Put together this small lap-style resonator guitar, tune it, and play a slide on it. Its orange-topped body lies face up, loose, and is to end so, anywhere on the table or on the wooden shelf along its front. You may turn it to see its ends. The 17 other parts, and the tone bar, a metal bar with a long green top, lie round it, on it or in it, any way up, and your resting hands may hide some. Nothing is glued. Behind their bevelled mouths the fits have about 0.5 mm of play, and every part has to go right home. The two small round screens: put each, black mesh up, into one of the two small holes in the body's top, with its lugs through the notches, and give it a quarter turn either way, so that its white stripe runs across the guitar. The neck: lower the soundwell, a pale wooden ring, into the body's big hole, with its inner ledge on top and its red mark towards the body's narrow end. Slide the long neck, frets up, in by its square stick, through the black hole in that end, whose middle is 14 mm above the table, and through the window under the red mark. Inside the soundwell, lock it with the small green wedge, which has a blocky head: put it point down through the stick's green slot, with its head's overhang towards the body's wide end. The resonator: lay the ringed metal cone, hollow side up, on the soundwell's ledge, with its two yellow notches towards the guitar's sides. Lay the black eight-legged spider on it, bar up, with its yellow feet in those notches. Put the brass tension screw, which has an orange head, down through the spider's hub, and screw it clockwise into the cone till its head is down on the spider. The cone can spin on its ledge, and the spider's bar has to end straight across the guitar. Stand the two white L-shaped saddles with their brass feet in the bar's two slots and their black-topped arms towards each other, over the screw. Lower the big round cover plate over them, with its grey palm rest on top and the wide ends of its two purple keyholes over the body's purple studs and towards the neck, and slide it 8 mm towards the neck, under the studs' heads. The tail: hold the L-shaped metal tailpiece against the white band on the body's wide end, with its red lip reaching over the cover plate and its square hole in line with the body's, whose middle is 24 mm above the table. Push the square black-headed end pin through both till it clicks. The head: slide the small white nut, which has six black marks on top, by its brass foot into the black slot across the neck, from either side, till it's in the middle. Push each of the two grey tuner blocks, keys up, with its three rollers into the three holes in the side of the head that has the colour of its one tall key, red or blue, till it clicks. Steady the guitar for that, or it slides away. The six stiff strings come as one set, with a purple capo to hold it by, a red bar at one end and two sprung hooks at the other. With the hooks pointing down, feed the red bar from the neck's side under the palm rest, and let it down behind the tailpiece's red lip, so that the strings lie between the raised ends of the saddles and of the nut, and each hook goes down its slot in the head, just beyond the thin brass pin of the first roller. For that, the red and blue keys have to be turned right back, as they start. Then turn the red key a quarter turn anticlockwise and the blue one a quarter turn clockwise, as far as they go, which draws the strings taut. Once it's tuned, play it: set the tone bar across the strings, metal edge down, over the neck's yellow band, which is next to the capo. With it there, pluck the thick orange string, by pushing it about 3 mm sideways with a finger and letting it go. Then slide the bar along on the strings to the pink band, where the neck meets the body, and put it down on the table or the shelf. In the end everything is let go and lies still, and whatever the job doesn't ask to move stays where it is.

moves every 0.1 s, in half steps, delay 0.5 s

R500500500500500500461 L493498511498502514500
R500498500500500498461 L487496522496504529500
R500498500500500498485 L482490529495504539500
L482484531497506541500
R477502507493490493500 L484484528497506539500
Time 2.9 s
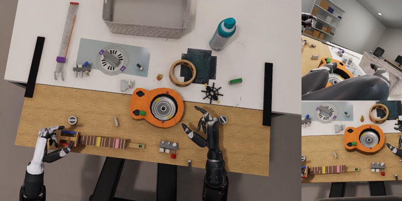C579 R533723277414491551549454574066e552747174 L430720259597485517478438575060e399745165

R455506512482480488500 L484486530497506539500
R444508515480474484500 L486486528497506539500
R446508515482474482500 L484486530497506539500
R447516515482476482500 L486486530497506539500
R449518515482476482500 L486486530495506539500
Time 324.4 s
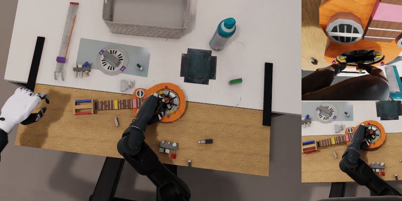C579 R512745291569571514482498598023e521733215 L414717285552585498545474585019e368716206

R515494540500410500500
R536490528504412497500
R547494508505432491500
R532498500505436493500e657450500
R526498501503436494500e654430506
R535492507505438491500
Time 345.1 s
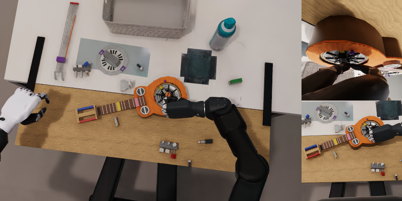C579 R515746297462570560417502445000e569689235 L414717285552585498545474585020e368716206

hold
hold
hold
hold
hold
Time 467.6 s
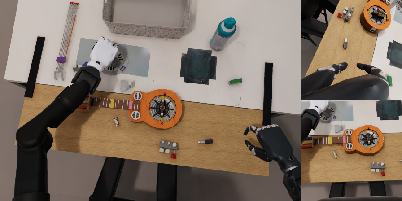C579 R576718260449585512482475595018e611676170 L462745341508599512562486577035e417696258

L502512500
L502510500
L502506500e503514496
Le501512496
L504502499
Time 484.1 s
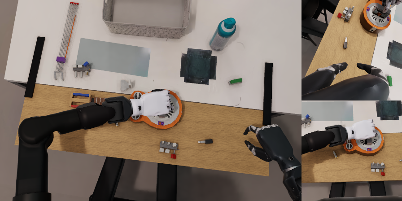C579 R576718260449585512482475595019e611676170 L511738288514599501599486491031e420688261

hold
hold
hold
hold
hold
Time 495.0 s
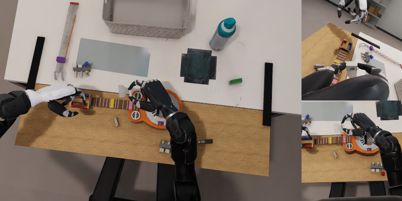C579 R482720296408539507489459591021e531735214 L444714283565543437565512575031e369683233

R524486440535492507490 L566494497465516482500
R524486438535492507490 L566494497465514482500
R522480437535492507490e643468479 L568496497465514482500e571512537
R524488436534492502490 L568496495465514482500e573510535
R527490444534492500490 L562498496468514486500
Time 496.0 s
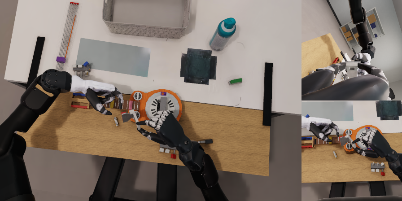C579 R490705266401512512494411545021e562738196 L472711282551479417585526546031e398693252

R506496497506500497490 L519496491489506495500e517488510
R504500501 L515498488494506499500
Re521468519 L512492486496506499500
Re523462525 L512492486496506499500
R503498504 L514492486496508497500
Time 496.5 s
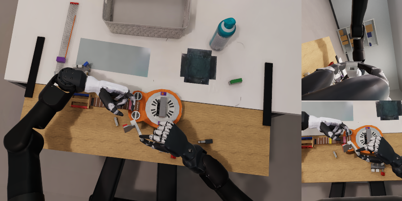C579 R493703258401508508494404528021e577727200 L482711281544461419589525537031e408697255

R503494506 L515492488496508497500
R502498502e515470520 L513492488496506497500e511488507
Re514470518 L507494493e503486506
L501500496
R503498504
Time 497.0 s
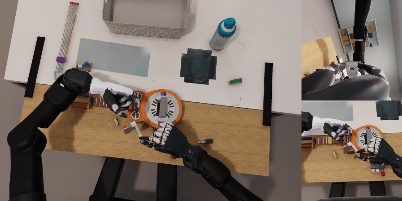C579 R493703257401509508493404526021e580722203 L484710279541456420591525532031e411696256

hold
hold
hold
hold
hold
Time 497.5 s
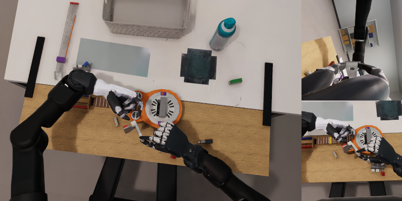C579 R493703258401510508492404526021e582719205 L486709277537453420593525529031e413695257

hold
hold
L501496492
L500492484500498500500
L497490480
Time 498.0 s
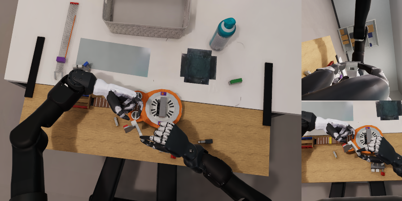C579 R493702258401509508493404526021e582718206 L486708277537453420593525528031e413694257

L494492483498498500500
L496496486
L498496488
L502494488e488484502
L505494489e490482503
L503500490
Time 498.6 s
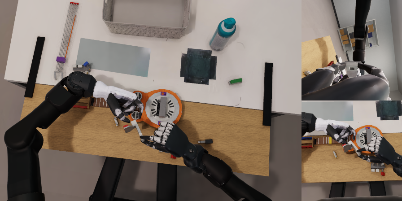C579 R493702258401509508493404526021e582718206 L487707275538454420592524529031e409693257

L501498494
L501498496
hold
hold
hold
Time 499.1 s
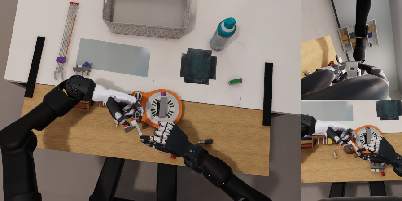C579 R493702258401509508493404526021e582718206 L487705272538452421592524530031e406692256

L500500500500500500471
L500500500500500500471
L498500500500500500489
L498500500500500500489
L500500500500500500489
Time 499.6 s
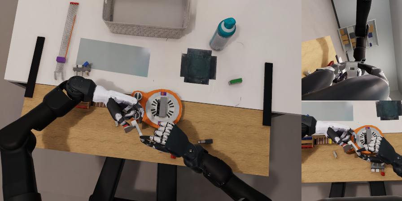C579 R493702258401509508493404526021e582718206 L487705271538453420592524530031e406691256

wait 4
R500500498500500500518
R500500498500500500518
R500500500500500500515
R500500500500500500505
hold
hold
hold
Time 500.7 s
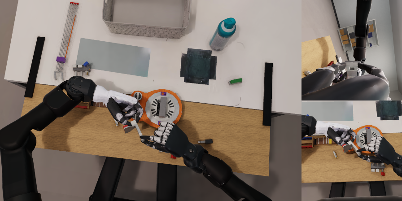C579 R493702258401509508493404526024e582718206 L487705271538453420592524530015e406691256

R508500499
R516500498
R524498497
R526498497e523472503
R524498499e523468505
R512502498
R512498500
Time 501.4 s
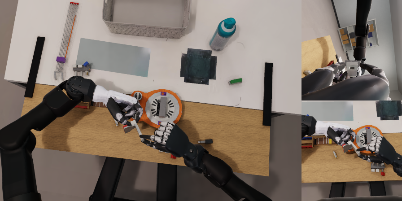C579 R494702258401509508493404526029e583717206 L487705271538453421592524530015e406691256

R512498498
R516498498
R516498498
R514500498e510484503
R508500499e507486505
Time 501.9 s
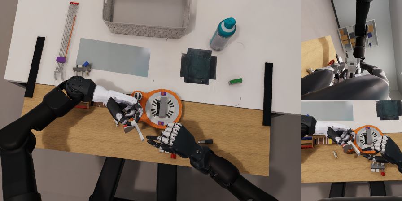C579 R499702257401509508493404526029e587714205 L487705271538453421592524530015e406691256

hold
hold
hold
hold
R520516501487508494495 L517502506514502502490
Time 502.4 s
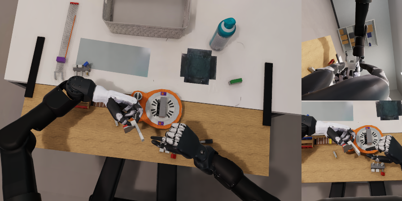C579 R502702257401509508494404526029e589712205 L487705271538453421592524530015e406691256

R539532503476514487495 L534504512531504504490
R554548497469514482500 L546506516539506503490
R560554496467512482500 L548506514539508503490
R540538497478508489500 L534504510525506503490
R540536497478508489500 L532506510525506503490
R548544498472508486500 L536514513533508504490
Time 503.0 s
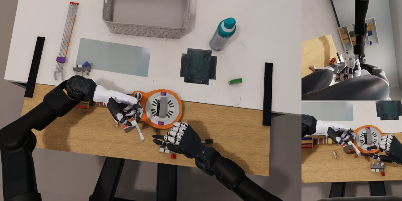C579 R504702258401511511493405531029e591710204 L488706272538458418592524530015e407690257

R538534497480506488500 L529508508523506503490
R540534497478508489500 L533506506524506501490
R548544498470510486500e524458483 L536516511533506504490
R538534495480506486500e519464489 L526510513523504503490
R540532499480506486500 L531506508523506503490
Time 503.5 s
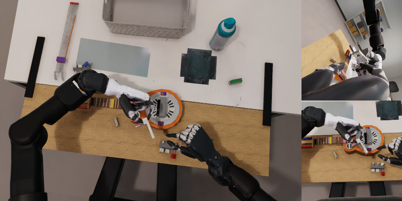C579 R515712258404524515487416552029e598703195 L497709274534483407593519531015e416687260

R547536502474508487500 L536516511533508504490
R536532497480504488500 L529510508525506503490
R542534499480506488500 L533506506524506501490
R550540499472508488500 L536514511533508504490e534502500
R538532499478506489500 L525510509523506503490e526508499
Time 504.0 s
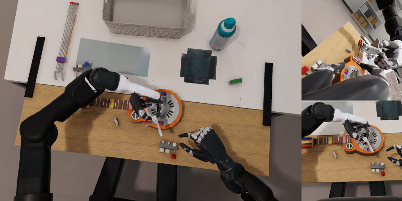C579 R525721258408536516484429569029e604696191 L504712276530504405594515530015e425684262

R540530501480506488500 L535502504520506499490
R548540500472508488500 L538514509531508502490
R536532499480506488500 L527510509522504501490
R540530501480506486500 L533506504522506501490
R546538500472508488500 L536516509533508504490
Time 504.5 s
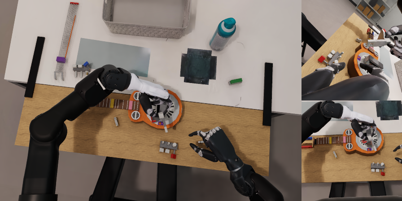C579 R536730259413548513484448584029e606690188 L511716279523531408595511527015e432682262

R536528501480506488500e503494492 L527510507525506503490e526504497
R538526501482508488500e503496492 L533508502523508503490e528506496
R546536500474510487500 L539510507529508502490
R536530497481506490500 L529510504520506501490
R537530503481506490500 L530510500522508501490
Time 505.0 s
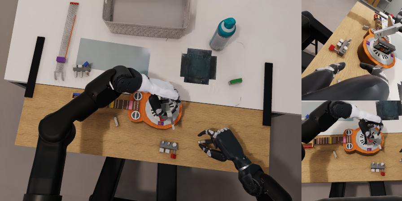C579 R544738259418556508485465593029e607686187 L517720281519549415596508526015e438681262

R543538502472508488500 L534518510533508504490
R533530502480506488500 L525512505523506503490
R515526504487504494500 L530514498523508503490
R508538501485504494500 L533524506533510504490
R506532499487502496500 L533532508537510505490e527510492
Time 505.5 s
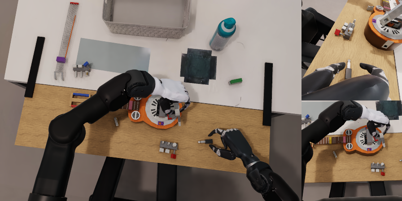C579 R554745259424565503490484598029e608684186 L524723282512567426597507521015e445681262

R496512499 L534534500537512505490e527512492
R494502499 L526518497520506501490
R494502499 L515524494516506502490
R494500499 L510528503523506503490
R494500499e499510494 L510530501523506503490
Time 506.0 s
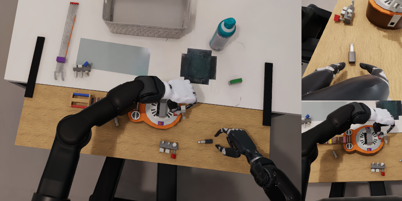C579 R562754260429571497495500600029e607684188 L530729285505584446598506517015e450680261

R496500499e501508494 L508520497512504502490
L501514496506504501490
R499504496 L496514501506502501490
L494516503506502501490
L494516503506502501490
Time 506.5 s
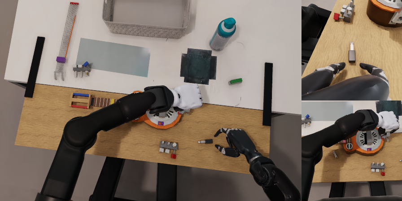C579 R562754260429571495495502600029e607685189 L535735286499594466599505512015e453681260

L492514503506502501490
L492514503506502501490
L494510503
L496504503
hold
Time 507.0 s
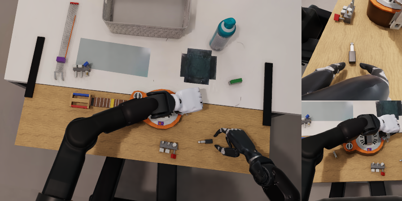C579 R561755259429570495495502600029e607685189 L535738285497596473599506509015e454683259

L499500504
L499500504
hold
hold
hold
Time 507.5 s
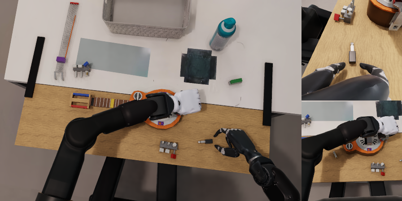C579 R561755259429570495495502600029e607686188 L534741285496597475599506508015e453684259

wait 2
R494506501502500498500
R490512499
R486514500
R490510501502498500500
R492510501
R490510501
R492510499
R492510499
R494508499
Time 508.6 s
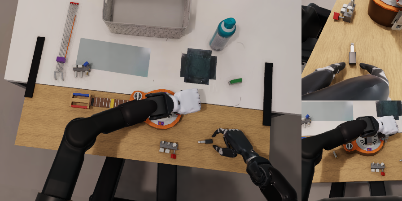C579 R559756259430571495494501600029e607687189 L534741286496597476599506508015e453684259

R496504499
hold
hold
hold
R502502502500502500474
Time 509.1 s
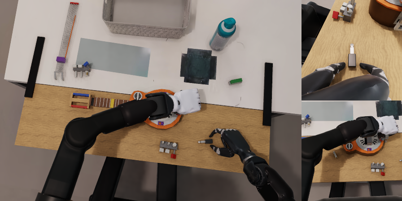C579 R558758259430572495494501600029e606689190 L534741286496597476599506508015e453684259

R502502500500500500474
R500500500500500500491
R500500500500500500491
R500500500500500500491
R500492500
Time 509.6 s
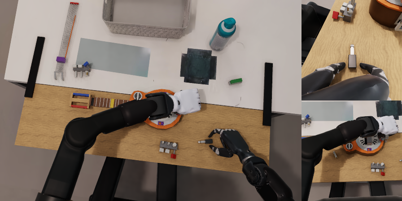C579 R557759259430572495494501600014e606689190 L534741286496597476599506508015e453684259

R500484500
R500470500
R504458503
R504468503
R504482503
R502494502
R502496502
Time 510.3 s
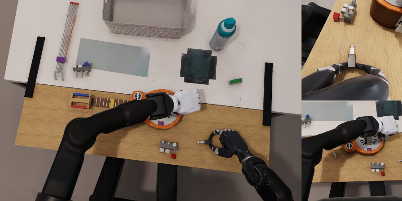C579 R556758259430571495494501600014e606688190 L534741286496597476599506508015e453684259

R502496502
R502496502
R502496502
hold
hold
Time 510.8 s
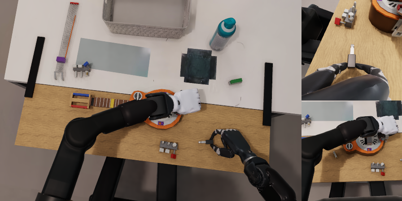C579 R557754259430572495493501600014e607685189 L534741286496597476599506508015e453684259

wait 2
R497486521500502502491 L496500501
R495472539500506502491 L492500503502502500490
R490480564502508500491 L490500503
R486498575502508500491 L490500501
R481510571500508502491 L492500499
R478512565500506502491 L494500501
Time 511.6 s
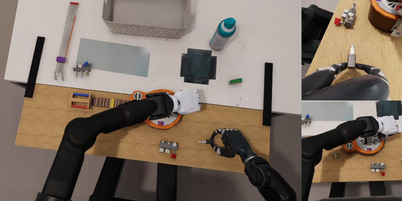C579 R557753259430571495494502600014e607685190 L534741286496597476599506508015e452684259

R481512557500506502491 L496500501
R482508549
R485508538500504502491 L498500498
R488506530
R484504520 L498500500
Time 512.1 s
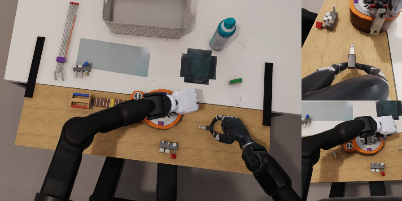C579 R556751273430572500502502600014e603688197 L532741286496597477600506508015e451684260

R484504514500502500491
R483502512
R483502512 L498500500
R484502514
R484502514500502502491 Le502488502
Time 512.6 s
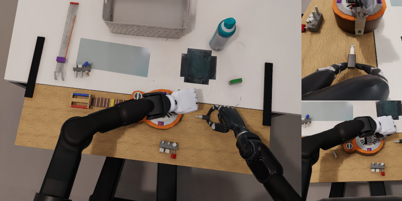C579 R554753282430571502506502600014e599692204 L532741286496597477600506508015e450683260

R487502510 Le502488502
R493500505
R496500503
hold
hold
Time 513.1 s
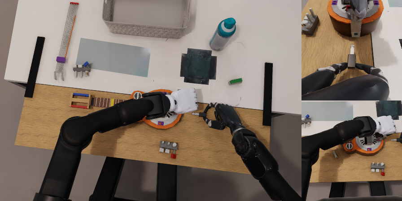C579 R551754285430571503507503600014e597693207 L531741286496597477600506508015e450683260

R501500504
hold
hold
hold
hold
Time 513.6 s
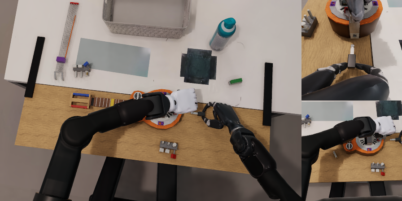C579 R550754285429571503507503600014e596693208 L531741286496597477600506507015e450682260

R490500501 L500498500
R482500500 L498496498502502502490
R478500501498498502491 L498496498
R478500501
R482500502
R484500500
R484500500
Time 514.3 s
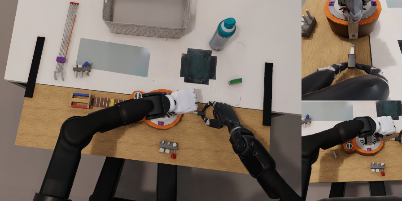C579 R549754286429571504508503600014e596694208 L531741286496597477600506508015e450682260

R486500500e496488513
R492500501e497488510
R496498501
hold
hold
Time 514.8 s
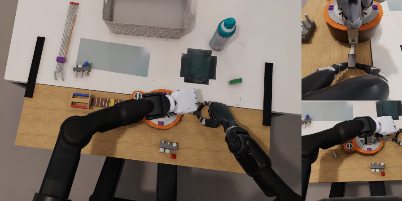C579 R545755286429570503507503600014e595694209 L531740286495597478600506507015e450682260

hold
hold
R497502496500498498491 L498500500
R497502494 L496502501
R497502496
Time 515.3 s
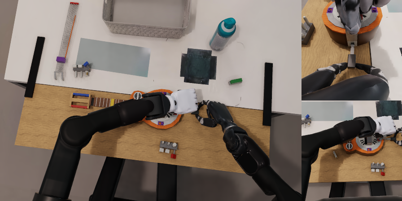C579 R544754287429570503507503600014e594693211 L531740286495597478600506507015e450681260

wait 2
Re499490506
Re499490506
hold
R498496502
hold
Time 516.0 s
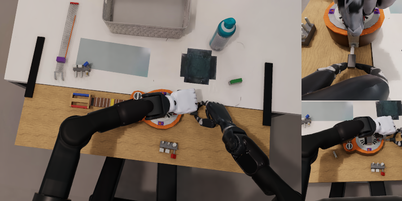C579 R543754286428570502506503600014e594693211 L531740286495597478600506507015e450681260

hold
hold
hold
hold
hold
R500500500500498500491 L502502500
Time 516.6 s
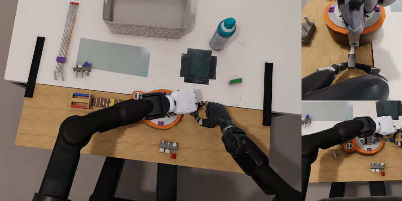C579 R543755286429571502506503600014e594692212 L531740286495597478600506507015e450681260

R500500500500496498491
L501502496
L501502494
L501502496
hold
hold
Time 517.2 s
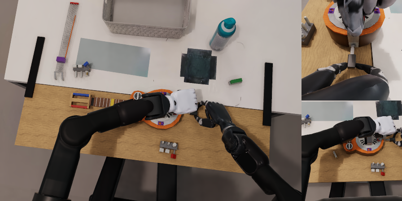C579 R543754286429570502506503600014e594692212 L531740286495597478600506507015e450681260

hold
hold
hold
hold
R502500500
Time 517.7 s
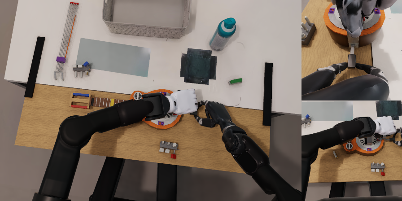C579 R543754286429570501505503600014e594692212 L531740286495597478600506507015e450681260

R498498500
R494498499
R492498499500500502491
R490498499
R488498500500498502491e495488511
R488496502e496486513
R486496502
R484496504
R482498504
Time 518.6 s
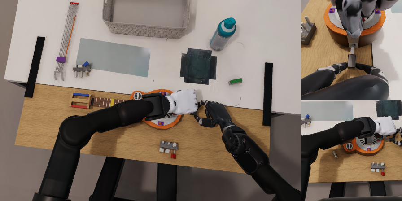C579 R543754286429571501505503600014e594691212 L531740286495597478600506507015e450682260

R480500505500502500491
R484498502
R490498501e495492509
R494498503e497492506
R494498503
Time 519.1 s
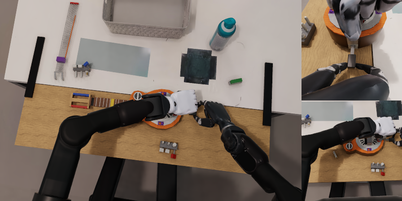C579 R542754286430571500504504600014e593690214 L531741285495597478600506507015e450682260

R494498503
R494498503
R494500501
R496500501
R496500501
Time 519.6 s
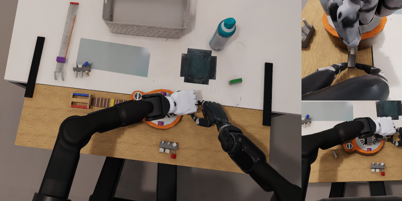C579 R540754287430572501505504600014e593689215 L531741285495597478600506507015e450682260

R496500501
hold
R500498498
R501498496
R499498496496500501491
R500498498494500501491
R498498498498500500491
R496498499504500499491e499486506
R494498499506498499491e499486506
R494496499508496499491
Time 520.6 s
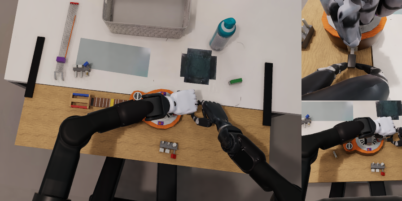C579 R540755287430571501505504600014e592689215 L531741286495597478600506507015e450682260

R492496499502498500491
R492498497496498503491
R496498497
Re499488506
Re499488506
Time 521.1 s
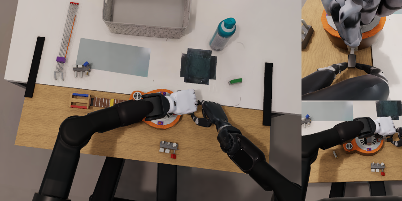C579 R540755287430572502506503600014e592688216 L530741286495597478600507507015e450682260

R498496500
R498494500
R500498498
hold
L500500500498500500518
